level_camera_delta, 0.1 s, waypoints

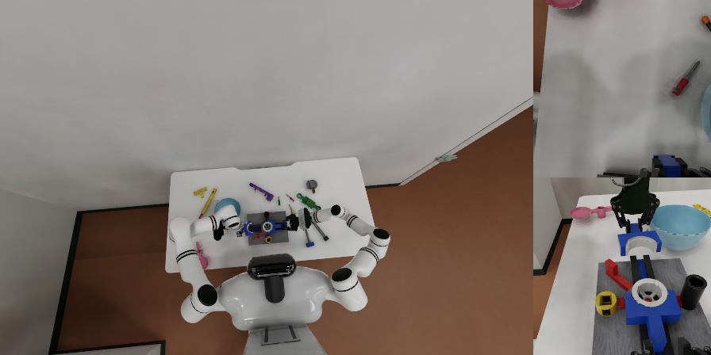R 92 1291 225, -70 71 -6, -8 0 100, 30. L -159 1303 195, 1 100 -1, -19 1 98, 18. Camera 1396, -1 93 36, 100 1 0

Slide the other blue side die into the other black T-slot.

R500500500500500500501 L501504509501510501482
